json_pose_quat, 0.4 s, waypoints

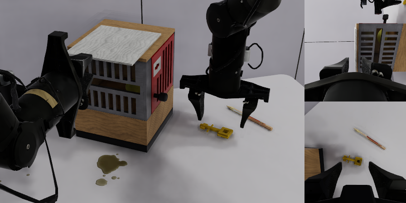R 432 -263 40, 14 -9 -99, -59 -80 -1, 75. L 411 0 196, 80 -60 -2, -1 1 -100, 26. Camera -233 103 509, 82 -27 -50, -32 -95 0
{"right": {"position": [0.432, -0.263, 0.040], "rotation": [0.022, 0.946, -0.312, 0.083], "gripper": 0.075}, "left": {"position": [0.411, 0.000, 0.196], "rotation": [0.313, -0.319, 0.638, -0.627], "gripper": 0.026}}

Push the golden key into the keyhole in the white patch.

{"right": {"position": [0.436, -0.262, 0.052], "rotation": [0.016, 0.968, -0.156, 0.196], "gripper": 0.067}, "left": {"position": [0.411, 0.001, 0.195], "rotation": [0.313, -0.319, 0.639, -0.626]}}
